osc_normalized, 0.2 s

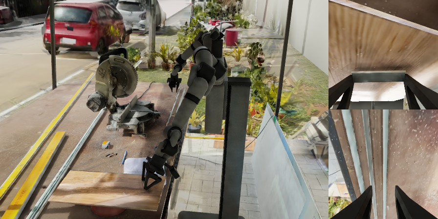R 271 -585 129, 0 -14 -99, 100 -1 1, 29. L 254 623 101, 46 18 -87, -33 94 2, 65. Camera 12 1789 853, 13 -93 -34, -99 -14 0

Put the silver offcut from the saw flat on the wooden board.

[0.000, 0.000, 0.000, 0.000, 0.000, 0.000, 0.34, 0.003, 0.002, 0.000, 0.000, 0.000, 0.000, 0.45]
